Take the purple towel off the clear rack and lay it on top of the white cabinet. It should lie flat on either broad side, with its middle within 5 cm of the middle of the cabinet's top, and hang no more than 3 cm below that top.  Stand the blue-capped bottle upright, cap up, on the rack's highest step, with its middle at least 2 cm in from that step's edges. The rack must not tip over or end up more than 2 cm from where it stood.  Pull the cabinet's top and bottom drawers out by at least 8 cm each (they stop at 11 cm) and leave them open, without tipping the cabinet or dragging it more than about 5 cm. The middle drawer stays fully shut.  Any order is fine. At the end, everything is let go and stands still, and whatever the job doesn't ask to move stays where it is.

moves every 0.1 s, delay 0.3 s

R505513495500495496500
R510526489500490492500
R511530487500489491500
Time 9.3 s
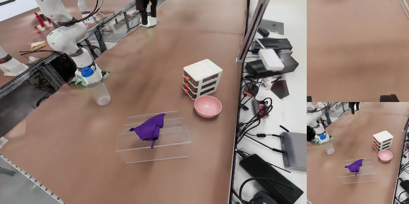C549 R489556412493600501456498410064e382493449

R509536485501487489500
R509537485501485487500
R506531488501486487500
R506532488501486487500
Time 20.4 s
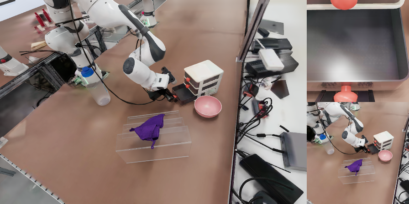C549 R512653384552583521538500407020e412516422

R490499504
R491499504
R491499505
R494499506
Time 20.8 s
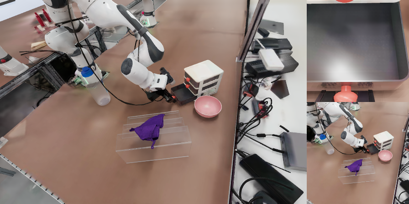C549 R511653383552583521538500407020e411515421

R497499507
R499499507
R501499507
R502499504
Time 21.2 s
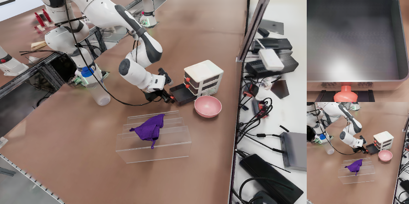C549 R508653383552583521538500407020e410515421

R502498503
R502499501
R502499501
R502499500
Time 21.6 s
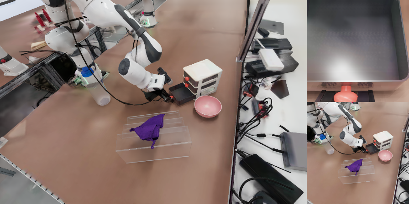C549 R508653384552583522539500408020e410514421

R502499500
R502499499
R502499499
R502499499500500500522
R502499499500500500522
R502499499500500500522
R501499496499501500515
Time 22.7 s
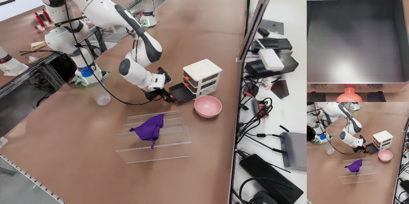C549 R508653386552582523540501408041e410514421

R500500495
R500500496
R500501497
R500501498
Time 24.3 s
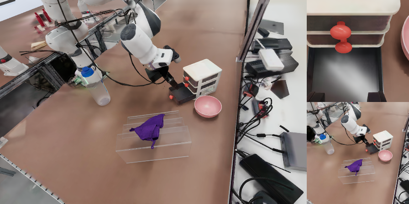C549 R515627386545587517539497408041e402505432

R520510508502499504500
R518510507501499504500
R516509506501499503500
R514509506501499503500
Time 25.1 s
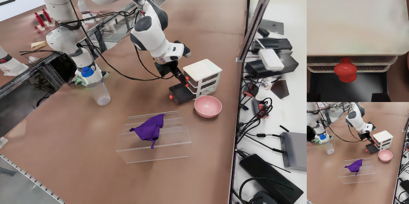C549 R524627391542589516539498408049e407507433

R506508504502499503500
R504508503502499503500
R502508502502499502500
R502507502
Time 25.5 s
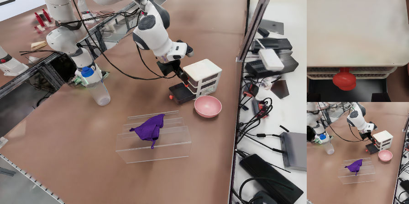C549 R527627392542590515539498408049e409508434

R501507502
R502506502
R502504501
R502502501
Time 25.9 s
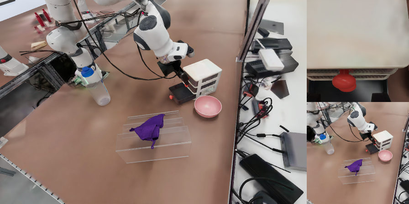C549 R527627392541590516539499408049e410509433

hold
hold
hold
hold
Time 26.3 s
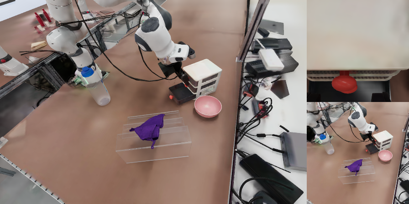C549 R528629393540590517540500408049e411510433

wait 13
R502500502
R505500503
R509500505
R512501506
R511501504500500500460
R510501501500500500460
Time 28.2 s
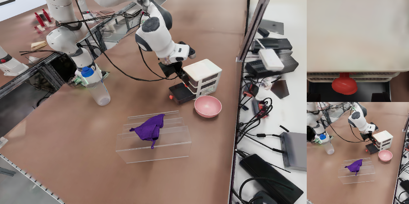C549 R528629393540590517540500408049e411510433

R508502499500500500460
R507503497500500500461
R506504497500500500468
R506504498500500500476
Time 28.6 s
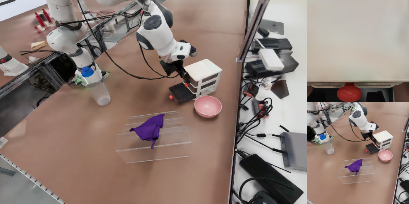C549 R529628395540590517540500408035e411510434

R505505499500500500480
R505505499500500500480
R504505499500500500480
R503505499
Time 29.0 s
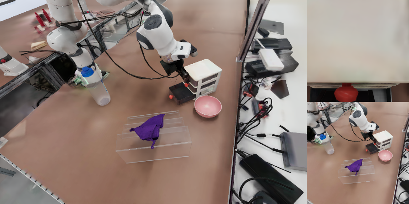C549 R530628394540590517540500408020e412510434

R503505499
R502505499
R501505499
R489504494
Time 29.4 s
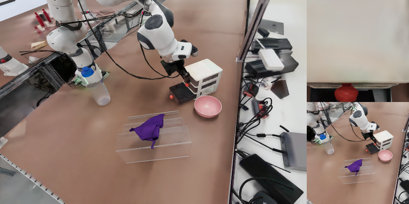C549 R530628394540590517540500408020e412511433

R477504489
R465504484
R453504479
R448504479
R448504483
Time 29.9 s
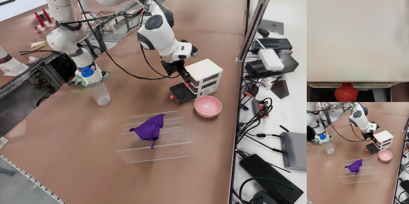C549 R530628393540590517539500408020e412510433

R453503488
R464503494
R468503497
R472503498
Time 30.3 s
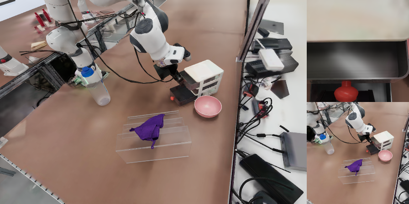C549 R521628387540590517539500408020e408508432

R473503498
R473503499
R473503499
R474503499
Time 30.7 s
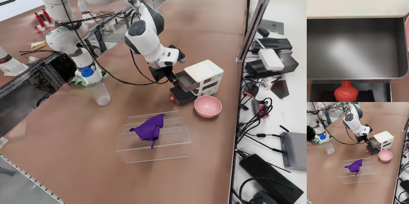C549 R516628385539590517539500408020e405506432

R474503499
R476503500
R478503501
R481503502
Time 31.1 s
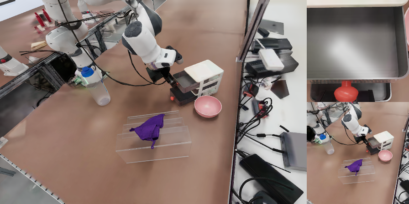C549 R513628384539590517539500408020e403505432

R483503503
R484503503
R484503503
R484503503
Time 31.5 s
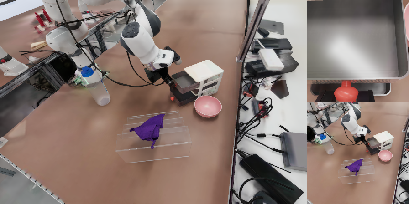C549 R511628383539590517539500408020e402505432

R485502504
R489502505
R494501507
R498500507
R502500505
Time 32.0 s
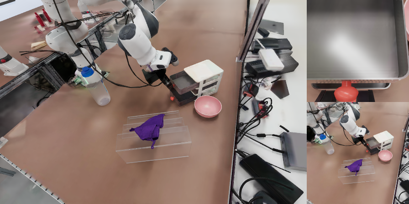C549 R508628382540590517539500408020e401504432

R504499504
R505499503
R505498502
R504498501
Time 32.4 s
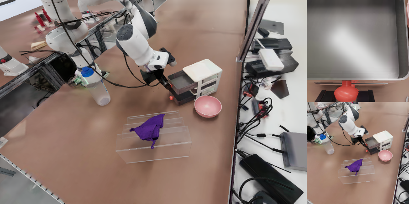C549 R506629383539590517539500408020e400503433

R503498499
R503499498
R502499498
R502499498
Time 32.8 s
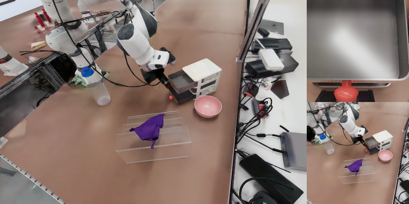C549 R506629384539590517540500408020e400503433

R502499498
R502499498
R502499498
R502499498
R502499498
R502499498
R502499498500500500522
R502499498500500500522
R502499498500500500522
R502499497500501500515
R501499497500501500508
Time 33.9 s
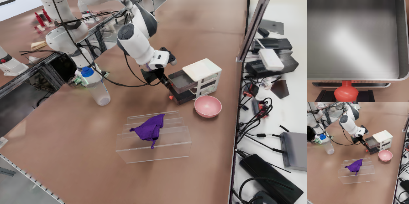C549 R506629384539590517540500408023e400503433

R501500498
hold
hold
hold
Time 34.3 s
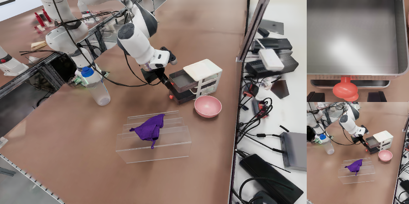C549 R507628384540590517540500408041e400503433

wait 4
R492479493
R484456488
R481447481500504501500
R479445480500507501500
R481458485499514503500
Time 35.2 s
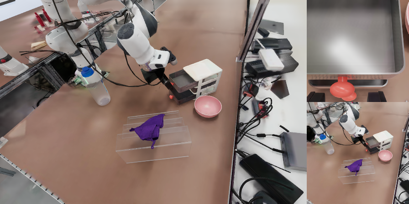C549 R507627382540590516539499408041e399503433

R484474490498519504500
R486486495497523505500
R488493495496525505500
R489495495496526504500
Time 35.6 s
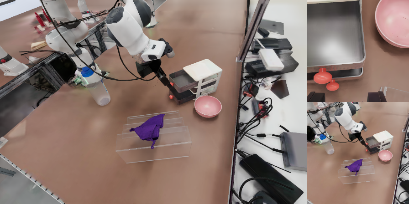C549 R504613374542590510528498404041e394500435

R489495493496526504500
R488494490495527504500
R488494489495527504500
R490495488495527503505
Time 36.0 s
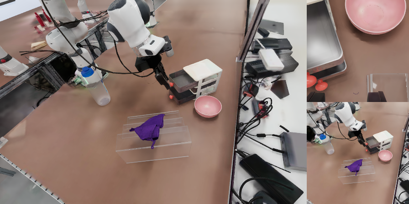C549 R504611370539592497503495400041e393499437

R491496487495527503505
R493497485495527503500
R495498483495527503500
R497499481495527503500
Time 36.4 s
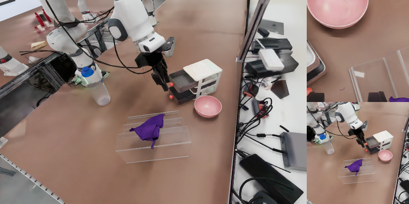C549 R503610365532593482476490404044e393499438

R498501479496528504500
R498501478496528505500
R498501477495528506500
R499500476495528506500
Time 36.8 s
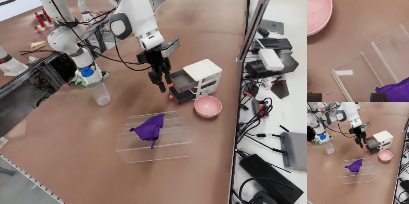C549 R502609360525592470450485415046e395499439

R499500476495528507500
R499500475494528507500
R499499474494528507500
R499499474494528507500
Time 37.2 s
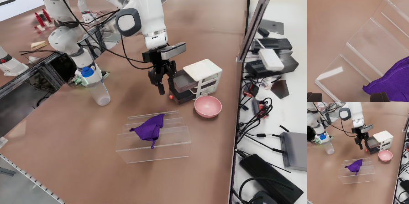C549 R502609355512592462429482432046e401502439

R499499474494529507500
R499498474493529507505
R499498474493529506505
R500499476494527506505
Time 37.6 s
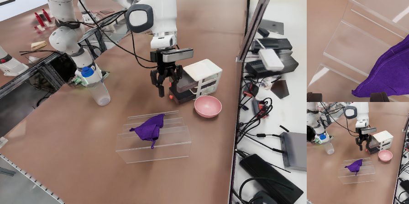C549 R503609349497591458414477455046e409507439

R500499480495524505500
R500499483497521505500
R500499488498515504500
R499499489498513504500
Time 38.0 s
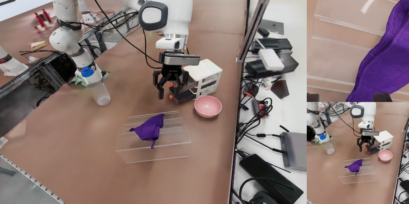C549 R502609343482588455406471482052e418515437

R498499489499513504500
R496498489499515503500
R497498488499515503500
R497498490499512503500
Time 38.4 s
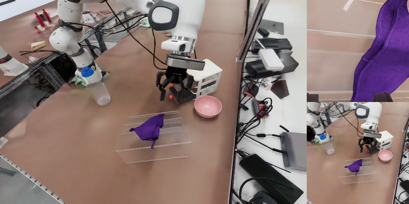C549 R503609339473585456405469497052e425522435

R497499493500508503500
R497499496501505502500
R496499499501503502500
R494498499501503502500
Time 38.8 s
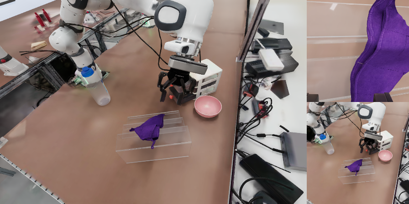C549 R504609337467584457406467508052e429528433

R493497500501503502500
R494498500
R496499499
R498500500
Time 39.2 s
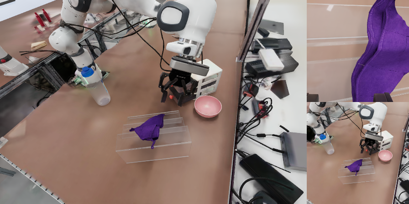C549 R504609336465584458406467510052e430531432

hold
hold
hold
hold
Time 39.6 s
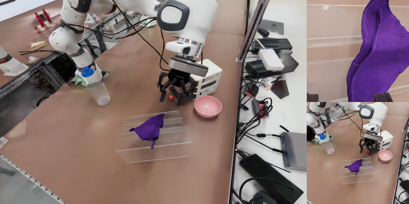C549 R503608336464584459407466512052e430532431

hold
R496512492501499500500
R492523484
R489531478
R488539473501498500500
R488542471502497500500
R490537476502497500500
R491532480502496499500
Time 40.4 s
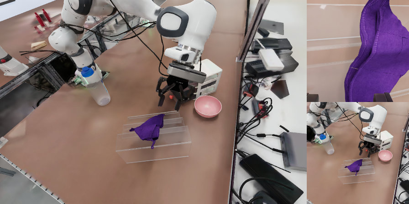C549 R500613333462583460407465513052e431534429

R492528483502496499500
R493522488502496499500
R492518492502496499500
R491515495501497498500
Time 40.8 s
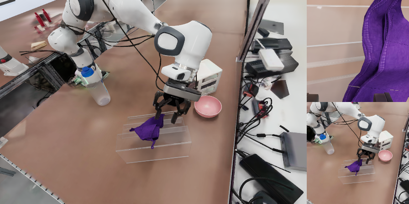C549 R496624325461583460408463513052e431538426

R490514497501497498500
R492510499501497498500
R493505500501497499500
R495501501501497499460
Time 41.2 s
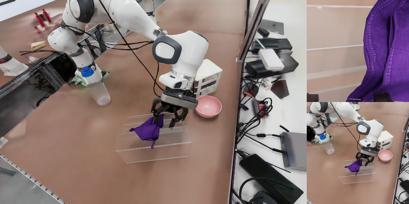C549 R493629322461583460408463513052e432540424

R497498501501497498460
R497498501501497498460
R497498501501497499460
R495499502501498499465
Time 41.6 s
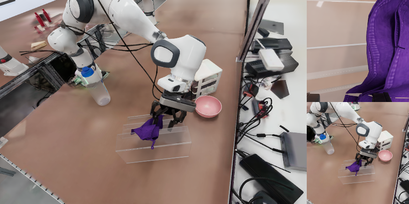C549 R492631321461583461408463512047e431539424

R494501503501498500472
R494504504501499501480
R495505504501499502486
R497506503501500502487
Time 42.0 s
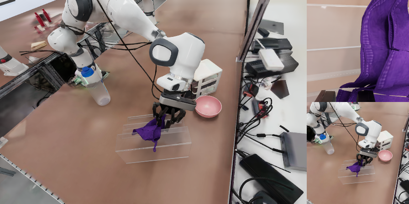C549 R493630321464584460407465511017e431538424

R498505502500500501487
R499504501500500501487
R499504501
R500503500
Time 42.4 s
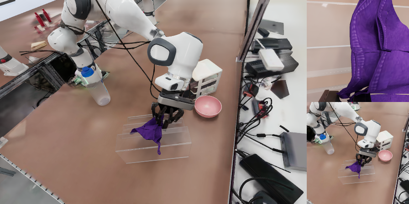C549 R491630321464584460407465509013e430536425

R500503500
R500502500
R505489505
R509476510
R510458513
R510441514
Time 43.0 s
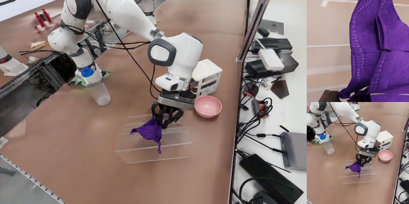C549 R491630322464584460407464509013e430536425

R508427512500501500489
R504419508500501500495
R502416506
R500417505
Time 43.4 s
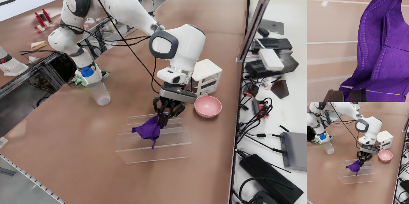C549 R494623325464584460407464509002e429533427

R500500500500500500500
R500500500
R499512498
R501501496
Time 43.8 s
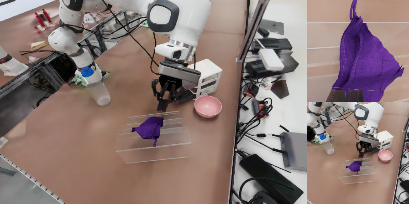C549 R494603328464585461407465509000e426528428

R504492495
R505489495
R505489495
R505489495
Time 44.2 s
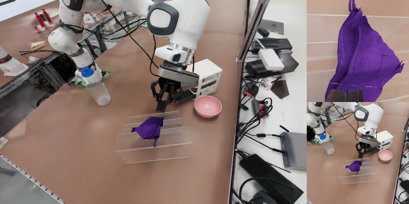C549 R493607329463585463407463508000e426528428

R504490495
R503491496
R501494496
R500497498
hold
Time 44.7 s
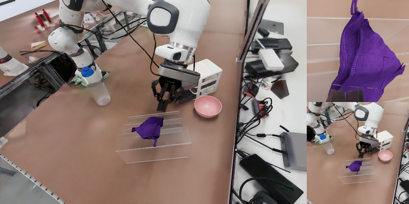C549 R494606329464585462407464508000e426528428

hold
hold
hold
R506502507499500500540
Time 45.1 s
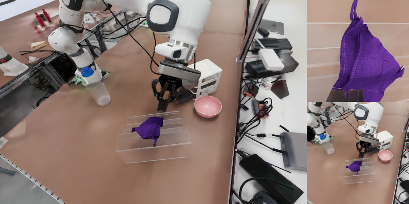C549 R495604328465585461407465509000e426528428

R511503512498501500540
R514504515498501499540
R515505515498500500540
R512506512498500500536
R509506509498500500530
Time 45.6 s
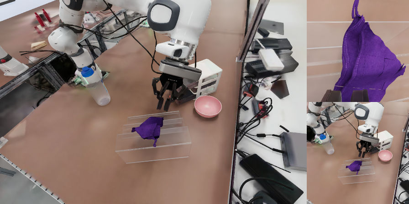C549 R496604329465585460407466510013e426528429

R508506507498501500523
R507505506499501500516
R507505506499500500508
R508505505
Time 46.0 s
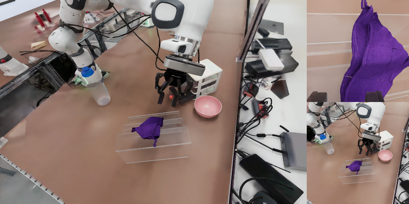C549 R500605333465584459406467511041e427528431

R506504504
R505504502
R504503500
R503503499
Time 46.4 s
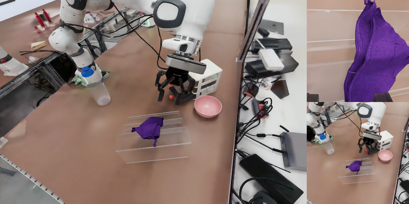C549 R501605335466584458406467511052e428528432

R503503499
R503503499
R502503499
R502502499
hold
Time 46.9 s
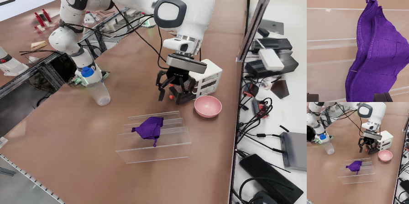C549 R502606336466584458406467511052e428528432

hold
hold
R498499500
R498500501
